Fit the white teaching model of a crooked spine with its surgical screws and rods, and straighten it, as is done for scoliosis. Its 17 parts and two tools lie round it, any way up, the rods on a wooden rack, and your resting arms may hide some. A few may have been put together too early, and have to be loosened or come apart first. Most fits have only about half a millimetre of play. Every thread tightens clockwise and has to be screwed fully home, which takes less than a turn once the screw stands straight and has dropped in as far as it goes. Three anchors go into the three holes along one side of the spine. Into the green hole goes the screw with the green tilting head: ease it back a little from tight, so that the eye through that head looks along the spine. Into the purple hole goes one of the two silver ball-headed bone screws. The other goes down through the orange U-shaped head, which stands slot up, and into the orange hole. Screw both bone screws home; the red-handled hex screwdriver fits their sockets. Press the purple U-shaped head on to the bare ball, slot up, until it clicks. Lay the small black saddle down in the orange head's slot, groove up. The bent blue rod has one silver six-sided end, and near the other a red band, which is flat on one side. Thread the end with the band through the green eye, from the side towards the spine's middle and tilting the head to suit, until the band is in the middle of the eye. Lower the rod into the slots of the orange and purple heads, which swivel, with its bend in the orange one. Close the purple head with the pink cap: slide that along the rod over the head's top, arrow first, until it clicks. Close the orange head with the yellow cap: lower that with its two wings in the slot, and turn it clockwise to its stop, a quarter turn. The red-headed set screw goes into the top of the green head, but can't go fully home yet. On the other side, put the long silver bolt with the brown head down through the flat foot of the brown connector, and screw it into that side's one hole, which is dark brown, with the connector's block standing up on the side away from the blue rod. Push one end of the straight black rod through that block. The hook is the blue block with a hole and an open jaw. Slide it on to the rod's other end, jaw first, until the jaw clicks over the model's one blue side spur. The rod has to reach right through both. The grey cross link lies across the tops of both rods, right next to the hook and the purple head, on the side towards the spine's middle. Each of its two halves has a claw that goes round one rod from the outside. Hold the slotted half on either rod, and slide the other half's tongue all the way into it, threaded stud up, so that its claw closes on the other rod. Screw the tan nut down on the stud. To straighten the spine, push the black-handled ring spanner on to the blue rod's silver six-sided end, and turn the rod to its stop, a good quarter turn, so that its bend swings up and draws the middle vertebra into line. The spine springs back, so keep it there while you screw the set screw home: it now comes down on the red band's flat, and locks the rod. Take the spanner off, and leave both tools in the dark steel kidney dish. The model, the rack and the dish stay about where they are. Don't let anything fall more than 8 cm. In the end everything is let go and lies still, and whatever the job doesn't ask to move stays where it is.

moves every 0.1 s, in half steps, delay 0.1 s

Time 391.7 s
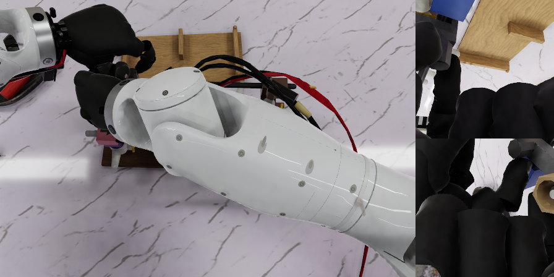C569 R466640323518589543593499463022e562602259 L468643333537585463566504575009e396586251

R498498498500500502517
R498500500500500502510
R492494497
R492494497
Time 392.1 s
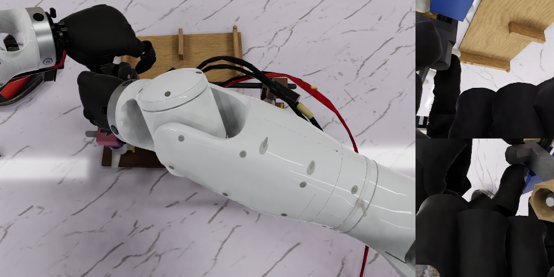C569 R466641323518589543593499463031e562602258 L468643333537585463566504575009e396586251

R492494497
R496496500
R498498500500488502500
R500500500500474500500
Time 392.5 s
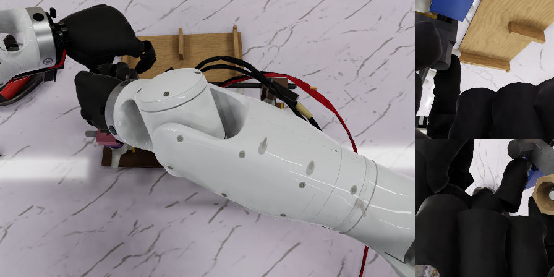C569 R465640322514589543594501466031e564601260 L468643333537585463566504575009e396586251

R510502503500456496500
R509502505500442498500
R515502512502440496500
R515504512502440496500
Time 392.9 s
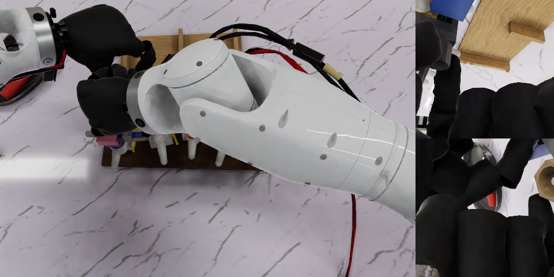C569 R465640321497589545600501505031e569592267 L468643333537585463566504575009e396586251

R513502510502448496500
R514504514502458496500
R511504511502470496500
R507504509502478496500
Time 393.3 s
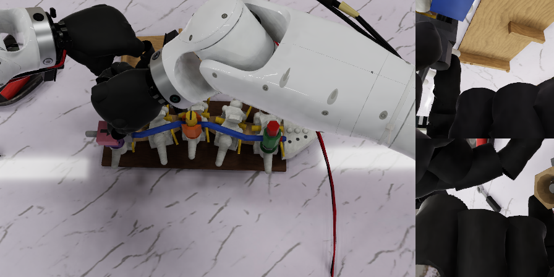C569 R466640322483589542594501534031e570582274 L468643333537585463566504575009e396586251

R505504505502490498500
R507506505
R506506503
R506506503
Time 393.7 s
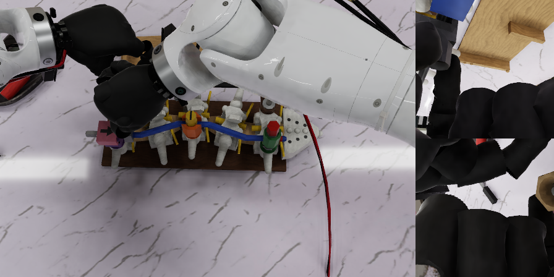C569 R466639322480589542591501541031e568580275 L468643333537585463566504575009e396586251

R506506503
R506506503
R506506503
R506504503
R506504503
R506504503
R506504503
R504504502
R504504502
R504504502
R504504502
R504504502500500498476
R504504502500500498476
R505504505500502498490
R505504505500502498490
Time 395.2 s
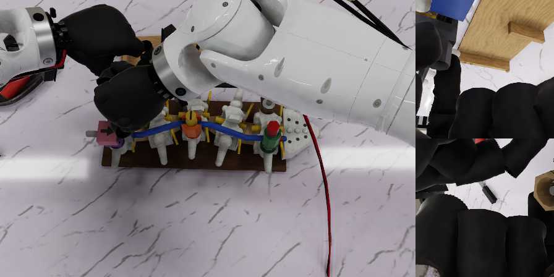C569 R466640322480589542591501542023e569580275 L468643333537585463566504575009e396586251

R505504505500502498490
R503504504500518498490
R503504504500534498490
R504502500500546500490
R504502500500552500490
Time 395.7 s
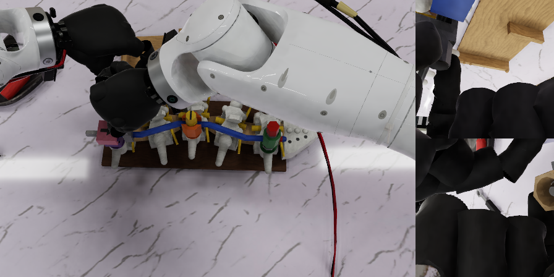C569 R465640322488589544596500526023e570584272 L468643334537585463566504575009e396586251

R502502500500552500490
R502502500500552500490
R502502500498552500490
R502502500498552502490
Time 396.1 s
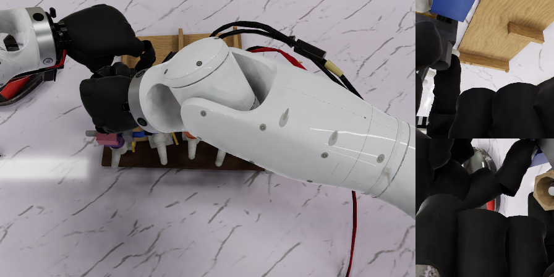C569 R465640322508589546599499484023e568596264 L468643333537585463566504575009e396586251

R502502500498540502490
R502502500498530502490
R502502500498516500490
hold
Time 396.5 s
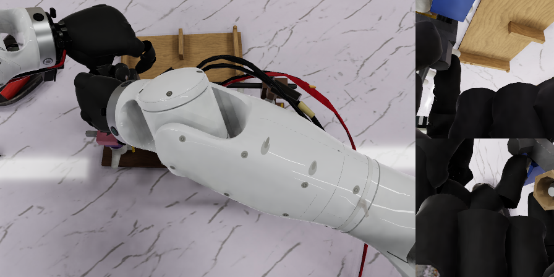C569 R465640322517589543593500463023e563602258 L468643333537585463566504575009e396586251

R502502500500502500516
R502502500500502500516
R502502500500500500509e503494506
R494494499e503494508
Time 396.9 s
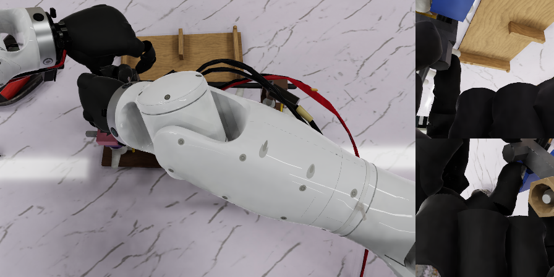C569 R466641322518589542593499462031e562603258 L468643333537585463566504575009e396586251

R494494501
R494496499
R496496500
R498498500500482502500
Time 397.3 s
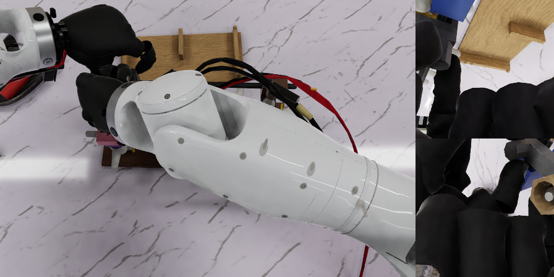C569 R466641322518589543593499463031e564601260 L468643333537585463566504575009e396586251

R500498500500464502500
R513502508500444496500
R513502508500428496500
R516502514502432496500
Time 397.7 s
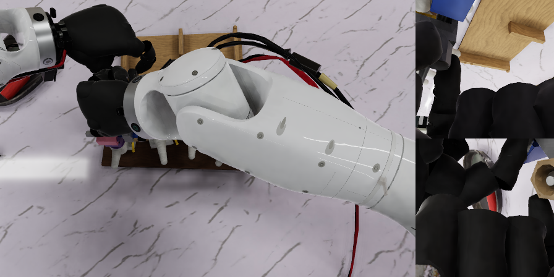C569 R464640320498590544600501502031e569593266 L468643333537585463566504575009e396586251

R516502514504440497500
R515504512502456496500
R513504512502470496500
R509504509502486496500
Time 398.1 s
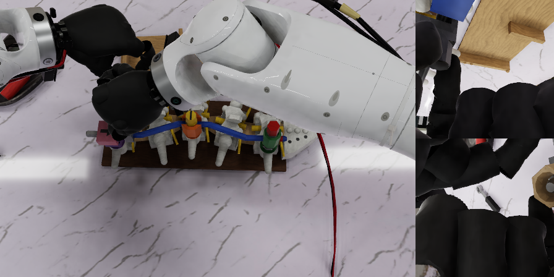C569 R466640321482589542593501537032e570582274 L468643333537585463566504575009e396586251

R509506509
R507506507
R507506505
R507506505
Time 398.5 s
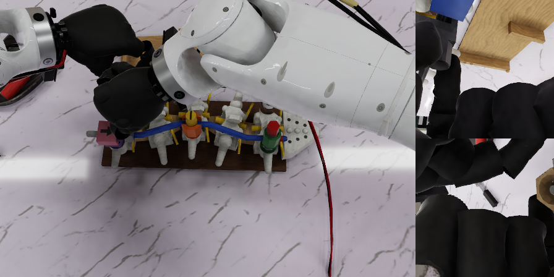C569 R466640322482589542592500538032e569580275 L468643333537585463566504575009e396586251

R507506505
R507506505
R507506505
R507506505
R507506505
R507506505
R507506505
R507506505
R507506505
R507506505
R507506505
R505506505
R503506506
R505504507
R505504505
R506504503500502498475
R506504503500502498475
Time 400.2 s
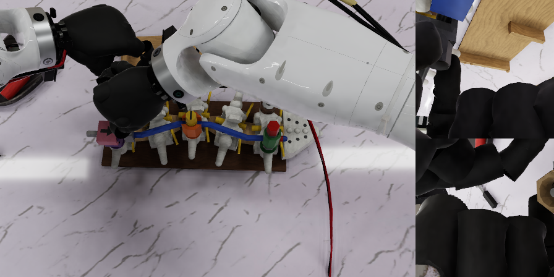C569 R466640322482589543592500538024e569580275 L468643333537585463566504575009e396586251

R505504505500500500490
R505504505500500500490
R505504505500502498490
R506504503500518498490
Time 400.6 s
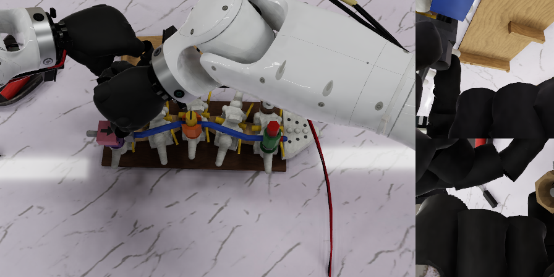C569 R466640322482589542592500538024e569581274 L468643333537585463566504575009e396586251

R504504502500534498490
R504504502500544500490
R504504502500548500490
R504504500500550500490
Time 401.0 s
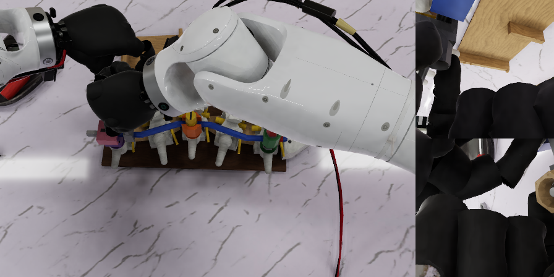C569 R465640322494589545599499515024e570587270 L468643333537585463566504575009e396586251

R504504500500550500490
R504504500500550502490
R504504500498548502490
R504504500498540502490
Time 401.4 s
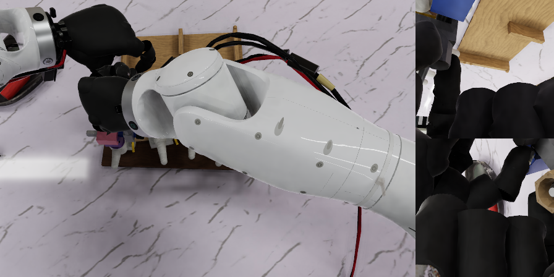C569 R466640323512589545597500476024e566598262 L468643333537585463566504575009e396586251

R504504500498532500490
R504504500498516500490
R504504500
R504504500
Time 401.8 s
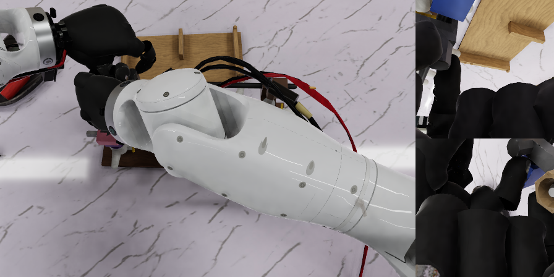C569 R466640322517589543593499464024e562602259 L468643333537585463566504575009e396586251

R504502500
R504502500
R504502500
R502504500
R502502500
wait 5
R502502500500502500516
R502502500500502500516
R502502500500500500506
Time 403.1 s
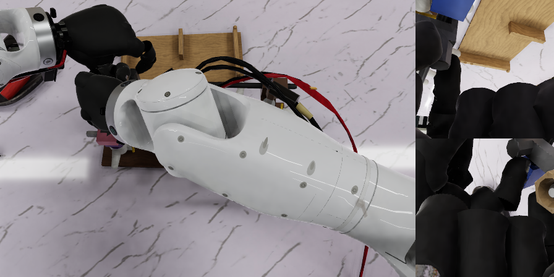C569 R467641323519589542593499462031e563602258 L468643333537585463566504575009e396586251

R494496497
R494496499
R494496499
R496496500500486502500
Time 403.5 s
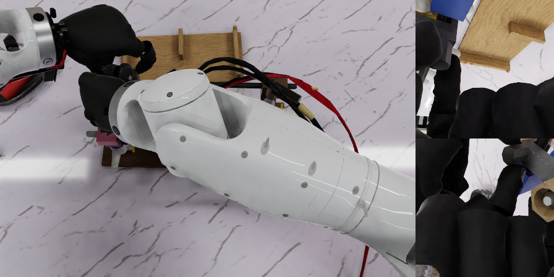C569 R467641323518589542593499463031e564601259 L468643333537585463566504575009e396586251

R496496498500474502500
R505498505502458498500
R503498504502444498500
R509498509502440498500
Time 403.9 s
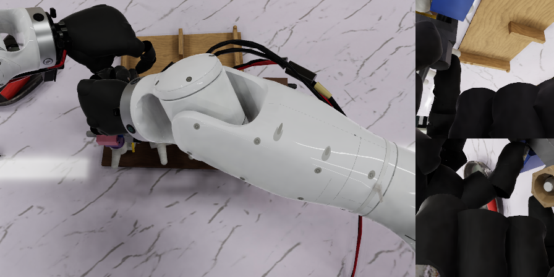C569 R465641321505589544599500487031e568597263 L468643333537585463566504575009e396586251

R509500509502440498500
R509500511502450498500
R509500511502458496500
R503500506502470498500
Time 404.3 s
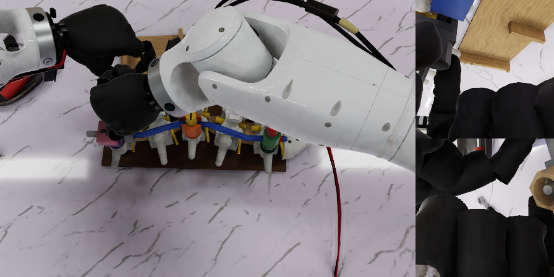C569 R466641321487589543596500527031e571585272 L468643333537585463566504575009e396586251

R503500506502478498500
R503502504502490498500
R503502504
R503502504
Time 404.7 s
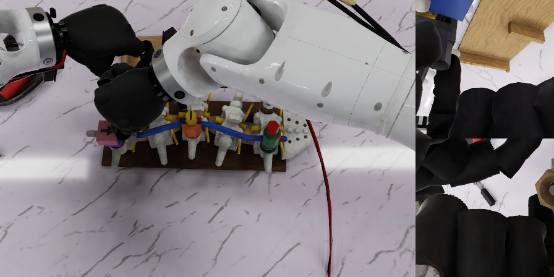C569 R466640322482589542592500539031e569580275 L468643333537585463566504575009e396586251

R503502504
R504502502
R504502502
R504502502
R502502502
R502502502
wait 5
R502500502
R502498504
hold
hold
R500500500500500500476
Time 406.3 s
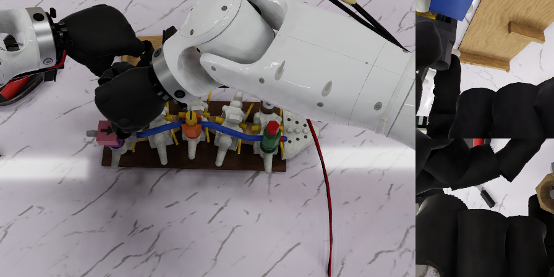C569 R466640322483589543592499539031e569580275 L468643333537585463566504575009e396586251

R500500500500500500476
R498498500498500502491
R498498500498500502491
R498498500500500500491
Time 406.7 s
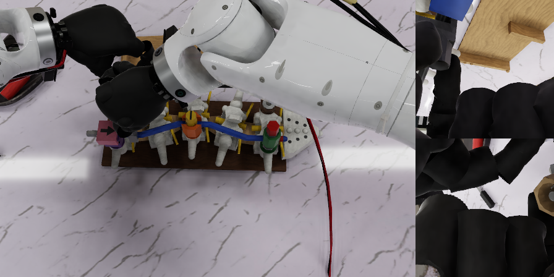C569 R466641323483589542592499539023e569580275 L468643333537585463566504575009e396586251

R498498498500514500490
R496498498500528500490
R496498498500534502490
R494498497500536502490
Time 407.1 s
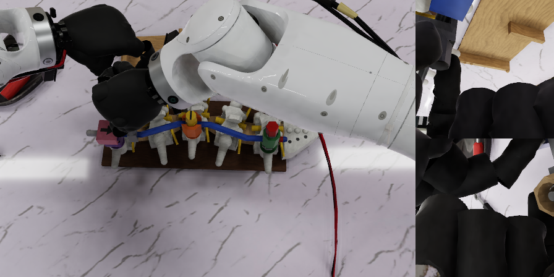C569 R466641323489589545596499526023e570583273 L468643333537585463566504575009e396586251

R495498495500530502490
R495498495500526502490
R495498495500514504490
R495498495
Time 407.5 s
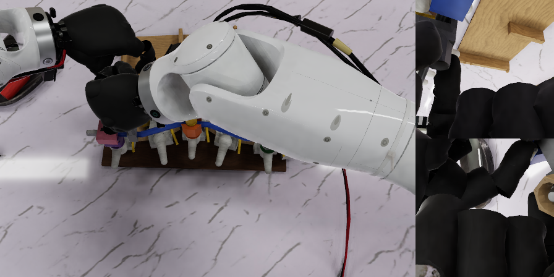C569 R466641323499589547600499505023e571590268 L468643333537585463566504575009e396586251

R497498496
R497498496
R495498495
R495498495
R497498496
R497498496
R496498498
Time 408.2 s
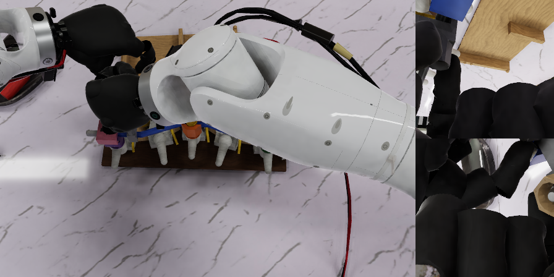C569 R466641323498589546600499505023e571591268 L468643333537585463566504575009e396586251

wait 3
R498498500498512500490
R498500500500524500490
R498500500500532500490
R498500500500536500490
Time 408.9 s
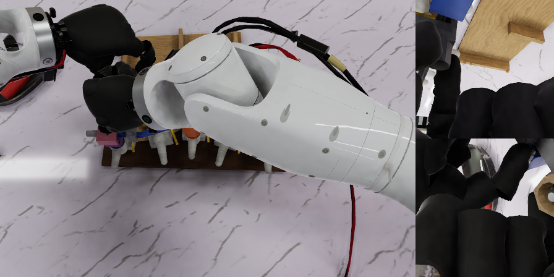C569 R466641323505589546600499490023e569595265 L468643333537585463566504575009e395586251

R498500500500536500490
R500502500500536502490
R500502500500528502490
R500502500500520500490
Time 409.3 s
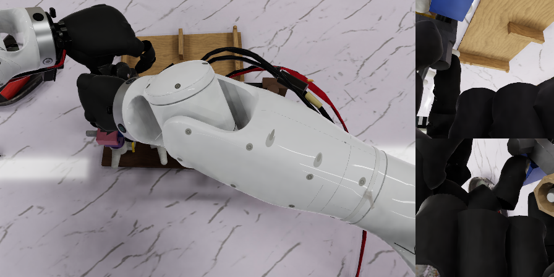C569 R466641323515589543594500467023e564601260 L468643333537585463566504575009e395586251

R502502500500510500490
hold
hold
hold
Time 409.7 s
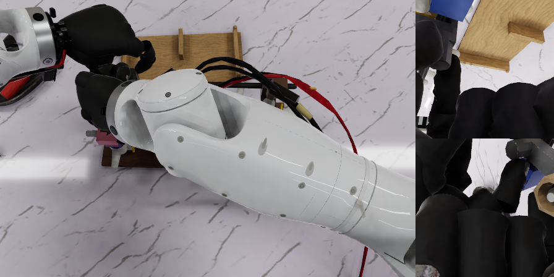C569 R465641323517589543593500463023e562603258 L468643333537585463566504575009e395586251

R502500500500500498516
R502500500500500498516
R502500500500500500509
hold
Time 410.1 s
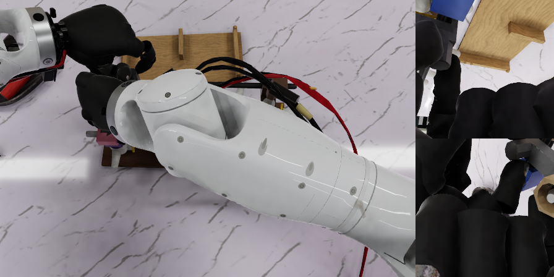C569 R466641323517589543593500463030e562603258 L468643333537585463566504575009e395586251

hold
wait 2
R500500502500488500500
R500500500500474500500
R505502505500456498500
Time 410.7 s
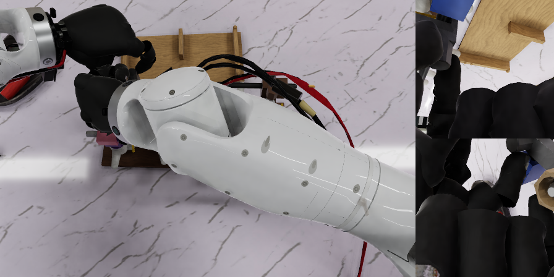C569 R465641322513589543595501469031e564601260 L468643333537585463566504575009e395586251

R506502503500442496500
R511502509502438496500
R509502509502436496500
R511502511502446496500
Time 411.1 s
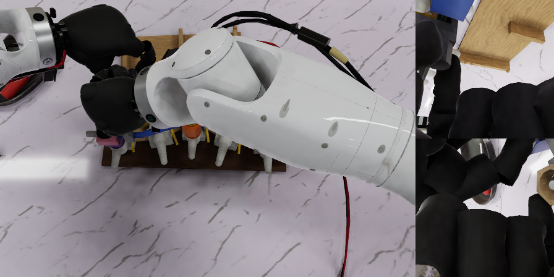C569 R464641321493589544599502512031e570590268 L468643333537585463566504575009e395586251

R511502511502458496500
R505504507502468498500
R505504507502478498500
R505504505502490496500
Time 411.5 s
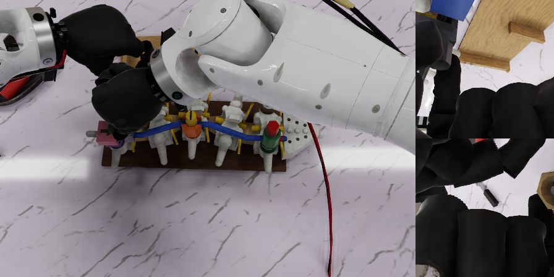C569 R465640322481589542592501540031e568581275 L468643333537585463566504575009e396586251

R507506505
R505506505
R506506503
R506506503
R506506503
R506506503
R506506503
R506504503
R506504503
R506504503
R506504503
R506504503
R508504503500502498500
R512504503500504498500
